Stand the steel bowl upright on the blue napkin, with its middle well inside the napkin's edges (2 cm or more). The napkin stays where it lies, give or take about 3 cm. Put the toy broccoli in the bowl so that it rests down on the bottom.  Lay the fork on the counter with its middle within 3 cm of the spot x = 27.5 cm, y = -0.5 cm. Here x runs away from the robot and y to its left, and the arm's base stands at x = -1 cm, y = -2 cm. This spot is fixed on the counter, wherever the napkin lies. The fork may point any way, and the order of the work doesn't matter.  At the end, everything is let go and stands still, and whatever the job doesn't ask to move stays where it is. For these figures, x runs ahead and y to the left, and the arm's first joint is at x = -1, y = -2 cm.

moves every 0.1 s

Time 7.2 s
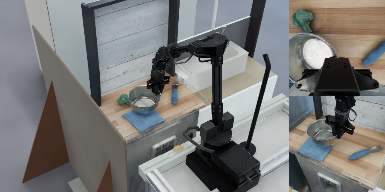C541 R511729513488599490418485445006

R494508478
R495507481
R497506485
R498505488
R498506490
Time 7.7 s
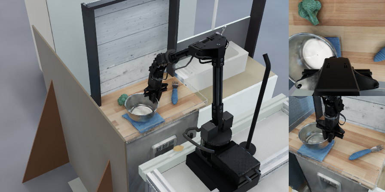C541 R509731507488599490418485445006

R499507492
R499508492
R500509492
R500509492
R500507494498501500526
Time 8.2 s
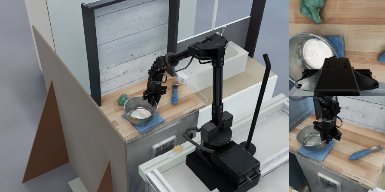C541 R508733505487599492418485444009

R501505496498501500526
R501504496498501500518
R502504496
R502504496
R502505496
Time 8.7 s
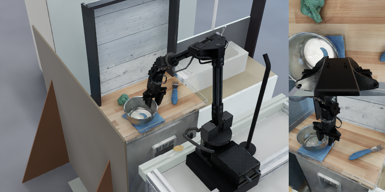C541 R508733504486599491418484445030

R501503498
R501502499
R501502499
R501502499
hold
hold
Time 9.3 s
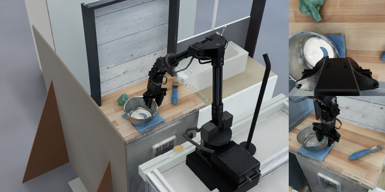C541 R508734504486599490418483446030

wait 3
R501492501
R501484502
R500475505500501500500
R498468508501502500500
R486475516504505498521
R474484522505509496521
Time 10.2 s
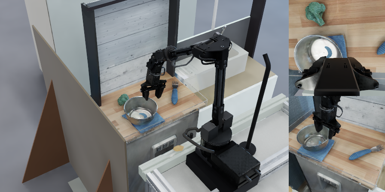C541 R507725505487599489414484452040

R478491518504507497511
R477501513502506496500
R472503516502508494500
R473505515502506495500
R474508514503506495500
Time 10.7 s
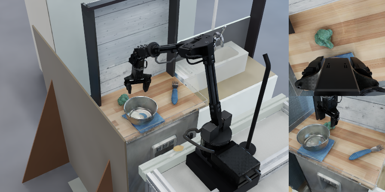C541 R493725515493600494405492469051

R477508514503507495500
R479508512502506496500
R483506509501504496500
R491503506501502497500
R493504504
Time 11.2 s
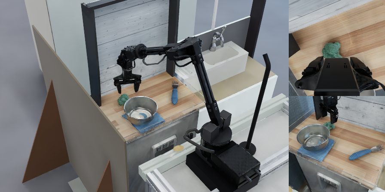C541 R486729519498600495403497478051

R493505504502501498500
R493505505
R494504504
R495503504501500499500
R495503505502501499500
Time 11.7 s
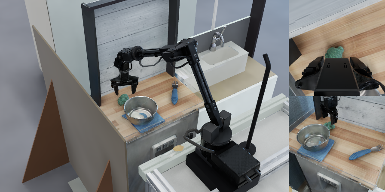C541 R483732520499600496402498480051

R494503505
R495502504
R497500502
R498498502
R499498502
R499497502
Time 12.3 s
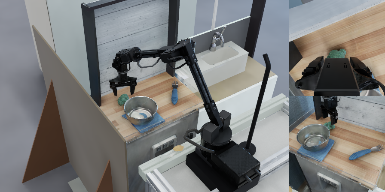C541 R482733521500600496402499481051

R499498502
R499498502
hold
hold
hold
R500506500
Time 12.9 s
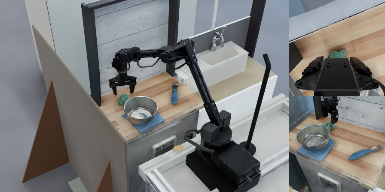C541 R482733522500600497402499480051

R500512500
R501519499
R501522499
R501518500
R502514499
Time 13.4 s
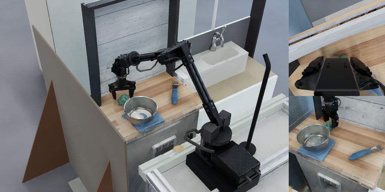C541 R481739523499600498402499480051

R502509498499501499460
R502504498499501499460
R501503498499500499460
R501503498500500500460
R501502499500500500460
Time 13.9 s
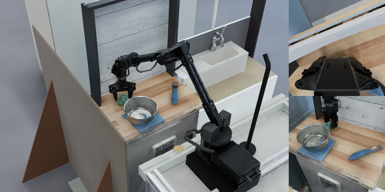C541 R481740522499600498402499481042

R502493498
R501482499
R501470500
R499461501
R498471502
R497485503502500502490
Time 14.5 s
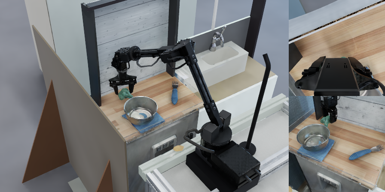C541 R482732521502600496402501481042

R499494502
R499495502
R499495502
R499495502
R499496501
R499497500
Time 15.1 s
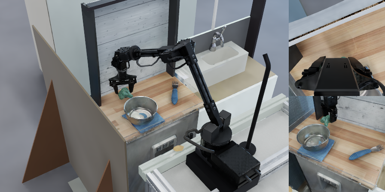C541 R482731521502600496402501481042

R500498501
hold
hold
hold
R502492497501501501490
R504485496502501501490
